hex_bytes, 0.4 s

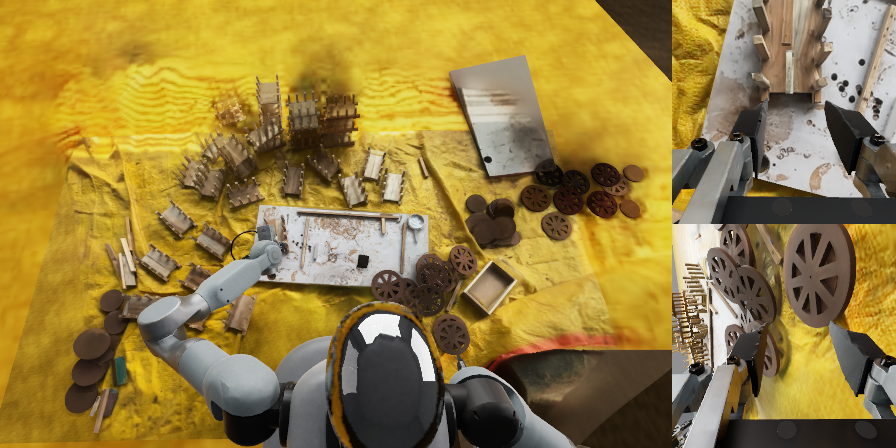R 444 1404 39, -9 56 82, 17 82 -54, 45. L -237 1360 465, -7 91 41, 98 0 18, 41. Camera 1806, 0 93 38, 100 0 0

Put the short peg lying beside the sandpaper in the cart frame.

done
